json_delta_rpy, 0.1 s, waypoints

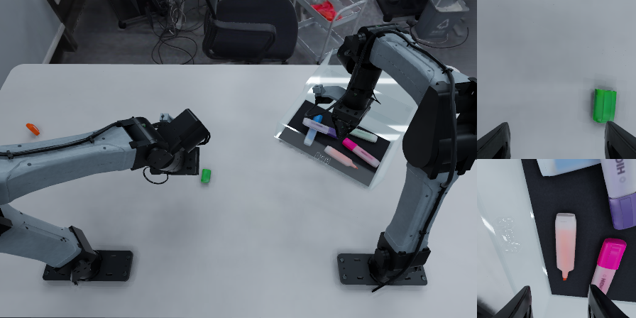R 334 -283 116, -24 1 -97, 77 -61 -20, 40. L 241 143 94, 39 0 -92, 0 -100 0, 65. Camera -91 -9 733, 47 0 -88, 1 -100 0

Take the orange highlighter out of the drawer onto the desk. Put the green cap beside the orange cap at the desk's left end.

{"right": {"position": {"x": -6.2, "y": -6.9, "z": 3.0}, "rotation": {"roll": -0.6, "pitch": -0.7, "yaw": -0.4}, "grip": 0.40}, "left": {"position": {"x": -8.5, "y": -28.1, "z": 3.0}, "rotation": {"roll": 0.0, "pitch": -1.5, "yaw": -1.7}}}
